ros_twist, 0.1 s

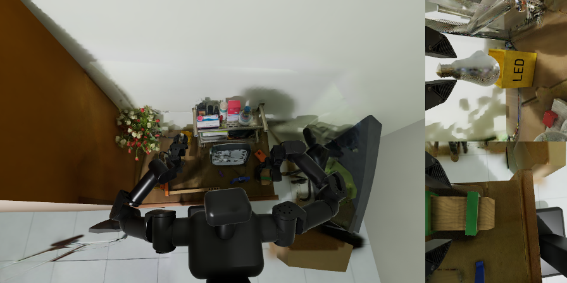R 289 -312 86, -18 3 -98, 10 100 1, 72. L 516 215 182, 82 -6 -57, 6 100 0, 31. Camera 72 40 1344, 33 -1 -94, -4 -100 0

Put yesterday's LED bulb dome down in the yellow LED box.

right_twist: {linear: {x: 0.000, y: 0.000, z: 0.000}, angular: {x: 0.00, y: 0.00, z: 0.00}}
right_gripper: {position: 0.073}
left_twist: {linear: {x: 0.069, y: -0.016, z: 0.005}, angular: {x: 0.01, y: 0.02, z: 0.00}}
left_gripper: {position: 0.000}
